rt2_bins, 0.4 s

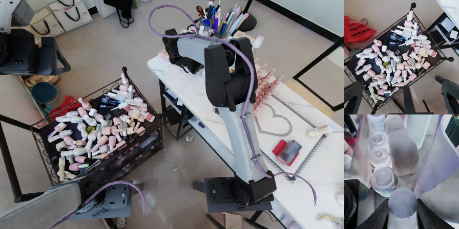R 529 -163 156, 39 -69 -61, -86 -51 3, 29. L 274 272 416, 44 -1 -90, -1 -100 1, 90. Camera 41 5 665, 41 -4 -91, -4 -100 3

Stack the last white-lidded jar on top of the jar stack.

0 121 141 163 128 126 127 255 128 128 128 128 128 128 0
